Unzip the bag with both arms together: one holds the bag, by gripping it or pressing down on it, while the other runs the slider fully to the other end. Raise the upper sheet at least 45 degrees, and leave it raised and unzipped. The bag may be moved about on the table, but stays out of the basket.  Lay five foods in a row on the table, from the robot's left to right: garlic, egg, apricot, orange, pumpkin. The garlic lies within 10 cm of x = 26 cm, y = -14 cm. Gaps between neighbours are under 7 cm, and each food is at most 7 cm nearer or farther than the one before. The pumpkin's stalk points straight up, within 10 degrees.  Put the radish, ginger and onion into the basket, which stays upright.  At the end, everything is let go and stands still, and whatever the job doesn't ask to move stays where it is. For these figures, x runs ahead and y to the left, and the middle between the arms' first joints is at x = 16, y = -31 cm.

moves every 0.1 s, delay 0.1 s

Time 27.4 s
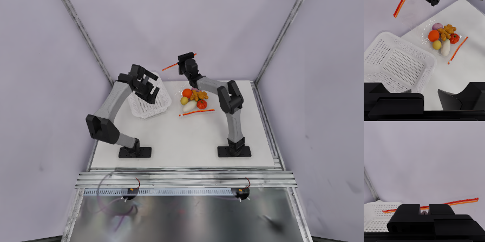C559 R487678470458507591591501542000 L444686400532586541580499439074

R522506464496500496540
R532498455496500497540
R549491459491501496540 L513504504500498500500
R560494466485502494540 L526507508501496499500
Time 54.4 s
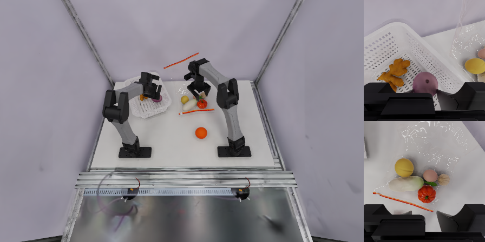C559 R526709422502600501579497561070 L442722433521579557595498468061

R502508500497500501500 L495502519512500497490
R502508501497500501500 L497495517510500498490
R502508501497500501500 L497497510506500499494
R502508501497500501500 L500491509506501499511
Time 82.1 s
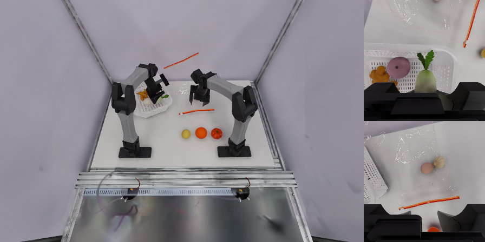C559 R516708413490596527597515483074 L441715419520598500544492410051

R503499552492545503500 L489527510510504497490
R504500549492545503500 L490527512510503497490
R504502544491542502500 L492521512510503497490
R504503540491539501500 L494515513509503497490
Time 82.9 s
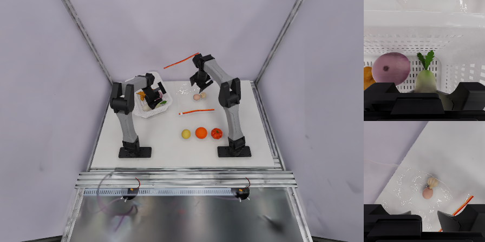C559 R516708440501598519563514424074 L437730421522597507542497409051

R506522498491505495500 L499496501502502499490
R506514497494503496500 L498496500
R505508499497503497500 L498496500
R504506501498502498500 L498496500
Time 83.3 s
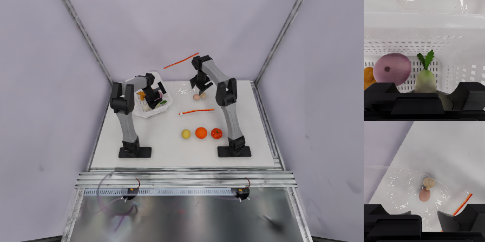C559 R517712439504599512561507421074 L437730421522597507542497409051

R503506503499502498500 L498496500
R503506504 L498496500
R502506504 L499496500
R502506504 L499496500
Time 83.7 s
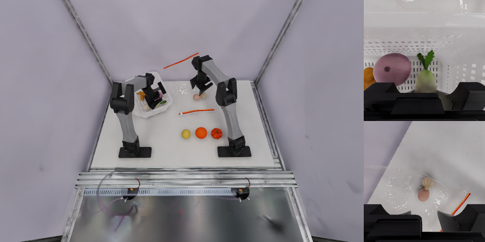C559 R517712439505599511561506421074 L437730421522597507541497409051

R502506504 L500496500
R502507504 L500496500
R502507504 L500495500
R502507504 L500495501
R502507504 L500495501
R502507504 L500495501
R502507504 L500495501
R502507504 L500495501
R502507504 L500495501
R502507504 L500495501
R502506504 L500495501
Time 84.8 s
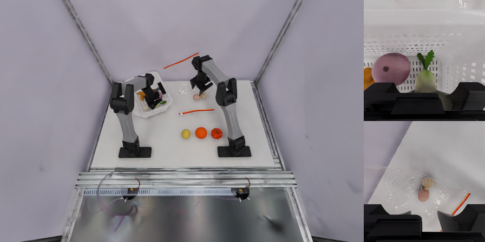C559 R517712439505599511561506421074 L436730421523597507541497409051

R502505503 L500497501
R501503502
hold
hold
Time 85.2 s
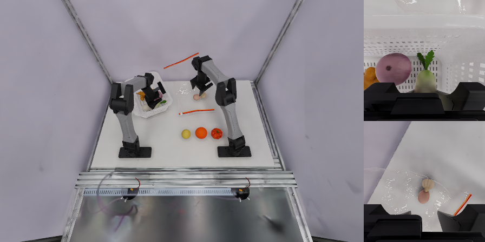C559 R517713440506599511560505420074 L436729421523597508541498409051

hold
hold
hold
hold
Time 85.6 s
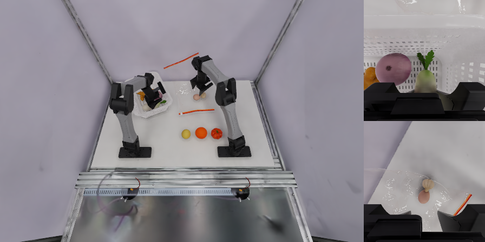C559 R517713440506599511560505420074 L436729421523597508541498409051

hold
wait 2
R510500504500508500488 L500500499500500500524
R520500508500515500488 L500500499500500500524
R528500510500521500500 L500500500500500500522
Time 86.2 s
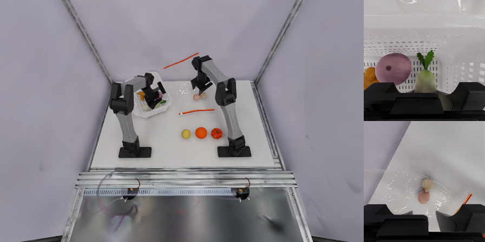C559 R519713441506599511556505417058 L436729421523597508541498409072

R532500510500523500500
R526499506500520500500 L497485499
R518494505501516500500 L495470498
R508491502502510500500 L494448494
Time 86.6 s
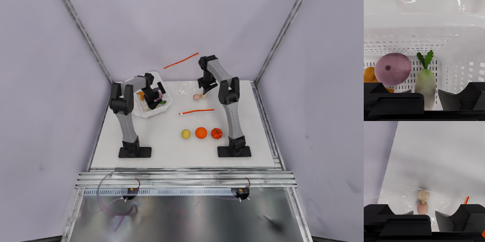C559 R529716445510599507536503407062 L436728420523597507541497409074

R502490500502505501500 L495430494
R499490498 L499425488
R498490498 L502429480498502500500
R499502499 L503443474494502501500
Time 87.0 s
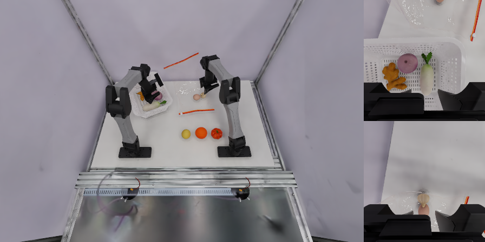C559 R530716445511599507532503405062 L435705422524596515541504409074

R500514500 L503455472492502502500
R501525501 L504467475492501502500
R500527505504499501500 L503475478493501502500
R500521510506499502500 L501485483494500501500
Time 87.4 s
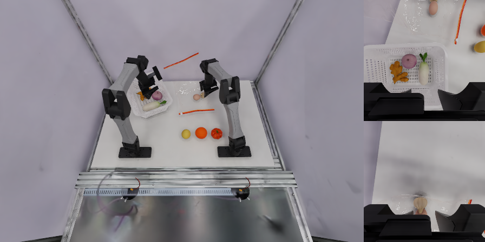C559 R531725443512599502532498405062 L436692417524596512539501408074

R500516512507499502500 L501491488496500501500
R500513511506499502500 L501495492497500501500
R500513509505499502500 L502496495
R500509506504499502500 L502495497
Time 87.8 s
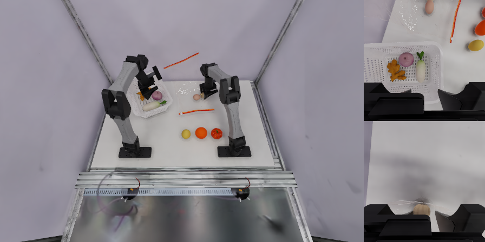C559 R531731446511599506531502405062 L436691415523597508539499408074

R500505504503499501500 L502495498
R500502501502498501460 L502495498
R499500501502498501460 L502495498
R499500500501498501465 L502495499
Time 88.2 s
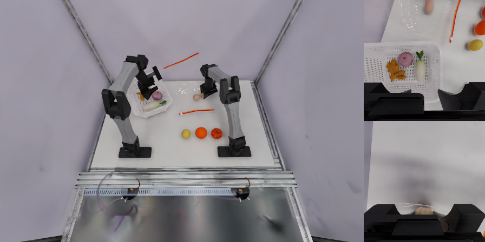C559 R531732447510599508531504405040 L436691415523597508539498408074

R500500499501498500474 L503495499
R500500498501498500475 L503495499
R500500498501498500475 L502495499
L502495499
L503495499
L503495499
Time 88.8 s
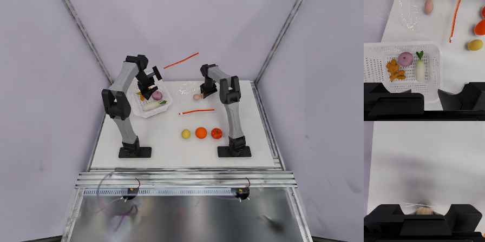C559 R531732447510599508531504405039 L436691415523597508539498408074

L502495499
R499485498501499501490 L502495499
R499470498503499501490 L502495499
R497450496504499502490 L503495499
